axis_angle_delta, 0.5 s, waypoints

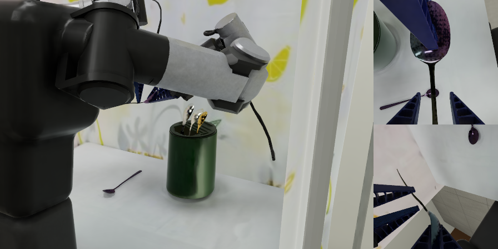R 368 -62 319, -25 76 -60, -36 -65 -67, 10. L 374 1 307, -30 -36 -88, -95 20 24, 35. Camera -531 -649 634, 83 44 -34, 47 -88 0

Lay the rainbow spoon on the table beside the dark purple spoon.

right position: 0.0 0.0 0.0; rotation: 0.21 -0.54 0.81 0.2; gripper: 0.0
left position: -0.2 -0.3 -0.8; rotation: 0.69 -0.66 -0.29 0.5; gripper: 3.6
